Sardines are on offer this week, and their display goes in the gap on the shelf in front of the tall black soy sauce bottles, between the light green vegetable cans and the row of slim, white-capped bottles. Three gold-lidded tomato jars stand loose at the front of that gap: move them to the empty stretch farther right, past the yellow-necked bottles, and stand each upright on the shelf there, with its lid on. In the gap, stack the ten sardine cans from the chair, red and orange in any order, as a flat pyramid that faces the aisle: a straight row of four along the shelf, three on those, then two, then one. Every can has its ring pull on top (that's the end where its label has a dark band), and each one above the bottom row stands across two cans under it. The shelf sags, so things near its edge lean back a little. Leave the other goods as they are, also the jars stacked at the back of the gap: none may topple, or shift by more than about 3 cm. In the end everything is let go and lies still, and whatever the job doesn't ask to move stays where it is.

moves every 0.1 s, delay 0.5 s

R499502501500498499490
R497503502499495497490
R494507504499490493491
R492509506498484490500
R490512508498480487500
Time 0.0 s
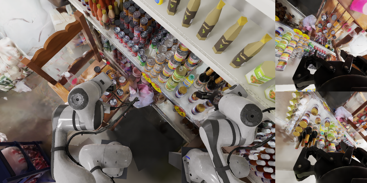C573 R593705308503587549400498508089e601664158 L458707321504588548401498511089e459662171

R488514510498477486500
R487515511497475485500
R487515512497475484500
R487515512497474484500
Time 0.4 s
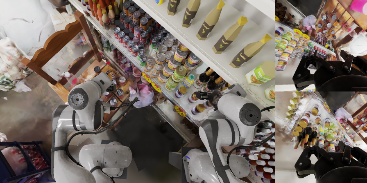C573 R592706309503588548400501504079e601663159 L458707321504588548401498511089e459662171

R487514512497474484500
R487513512497474484500
R487513513498474484500
R487512513498474484500
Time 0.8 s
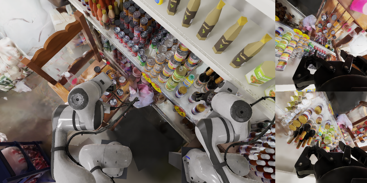C573 R589710310504589546402513483079e605659162 L458707321504588548401498511089e459662171

R486512513497474485500
R486512512497475485500
R486512513497475484500
R486511514497474484500
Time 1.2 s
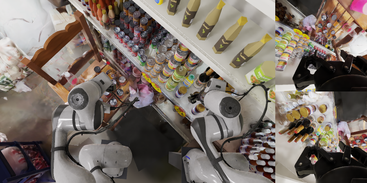C573 R585715313507590544412527460079e607655167 L458707321504588548401498511089e459662171

R485510514497474484500
R485510514497474485500
R485510514497474485500
R485510514497474485500
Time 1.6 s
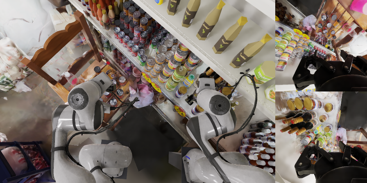C573 R582720315510590543429537440079e609651173 L458707321504588548401498511089e459662171

R484510515497474485500
R484510515497474485500
R484510515497474484500
R484510515497475484500
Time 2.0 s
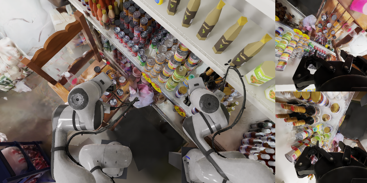C573 R578725317513590542452543424079e610647179 L458707321504588548401498511089e459662171

R484510515497475485500
R483510515497474485500
R483510515497474485500
R484510515497474485500
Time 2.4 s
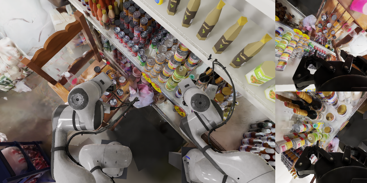C573 R575730320516589543479546414079e609644185 L458707321504588548401498511089e459662171

R484511515497474485500
R487514514497475485500
R490517513497475485500
R496523512497475485500
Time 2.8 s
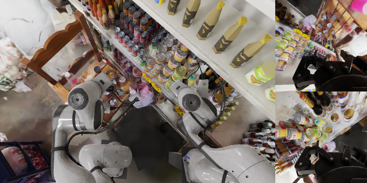C573 R571735323520587544511543410079e607641193 L458707321504588548401498511089e459662171

R502527511497474486500
R510533510497474486500
R517538508496475486500
R522541507496475486500
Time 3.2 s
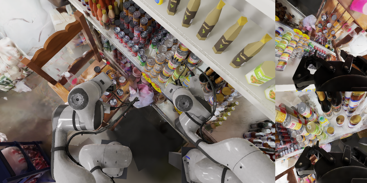C573 R568740325522586546538536415079e605639199 L458707321504588548401498511089e459662171

R523542506496475486500
R521540505496476487500
R518536504496479489500
R513530504497483491500
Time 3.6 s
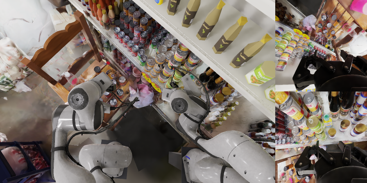C573 R568747327523584549560527425079e603637206 L458707321504588548401498511089e459662171

R507519504498488495500
R504515504499491496500
R502511506500492497500
R502509507501493498500
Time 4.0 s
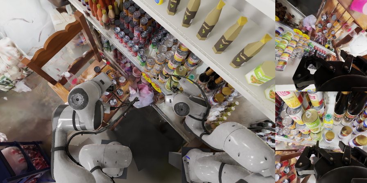C573 R576760328524582552579514441079e600636214 L458707321504588548401498511089e459662171

R501508507501494499500
R501508507501495499500
R501507507500495499500
R500507506500495499500
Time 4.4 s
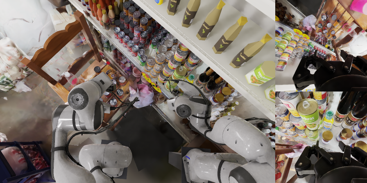C573 R580768328524582552588504453079e599636221 L458707321504588548401498511089e459662171

R501507506500495499500
R499504506501497500500
R498502506
R497499506
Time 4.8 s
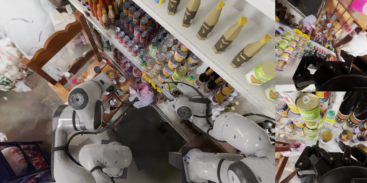C573 R581771328524581553590501457079e599636225 L458707321504588548401498511089e459662171

R498498506
R498497506
R498497505
R498498504
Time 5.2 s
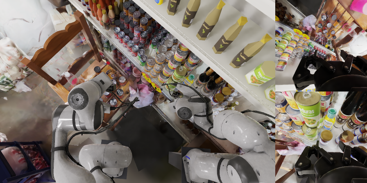C573 R582773328524581553592498461079e599637227 L458707321504588548401498511089e459662171

R498499503
hold
hold
hold
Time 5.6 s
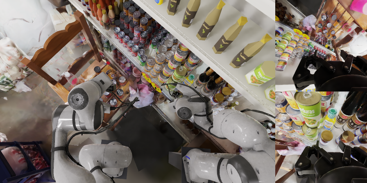C573 R582773329524581554592499462079e599637228 L458707321504588548401498511089e459662171

hold
hold
R503511504
R506522509
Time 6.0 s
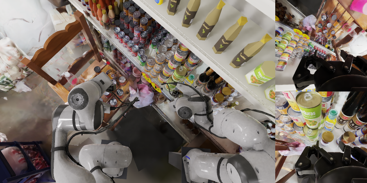C573 R581773330523581555592500462079e599637229 L458707321504588548401498511089e459662171

R508533515
R510541521
R510540523
R510536523
R507525518
R505514513
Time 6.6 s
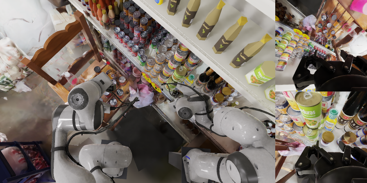C573 R582775330522580555593501463079e599637232 L458707321504588548401498511089e459662171

R504505508
R504499506
R505497504
R504498502
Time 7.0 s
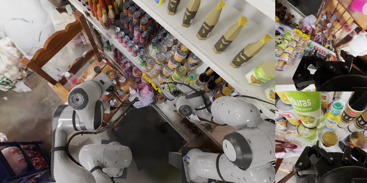C573 R584786335521582554593501463079e600641246 L458707321504588548401498511089e459662171

R503498501
hold
hold
R499499499
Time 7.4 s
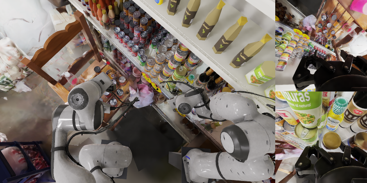C573 R584789337521582554593501462079e600642251 L458707321504588548401498511089e459662171

R499499498500500500460
R500499498500500500460
R501499499499500500460
R501499499499500500460
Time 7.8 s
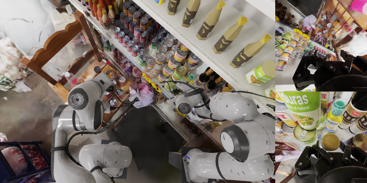C573 R585788338522581554592500461079e600642251 L458707321504588548401498511089e459662171

R500499499499500500460
R500499498499500500460
R500499498499500500460
hold
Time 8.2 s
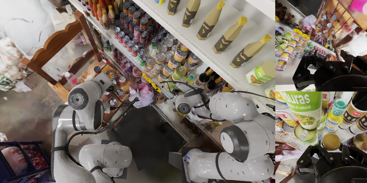C573 R585788338522581554592500462062e600642251 L458707321504588548401498511089e459662171

hold
hold
hold
R500490499
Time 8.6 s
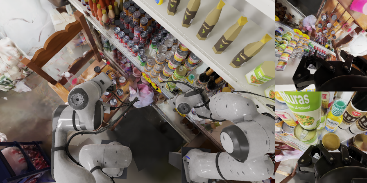C573 R585788338523581554592500462058e600642251 L458707321504588548401498511089e459662171

R500481499
R500468500
R500456501
R500461502
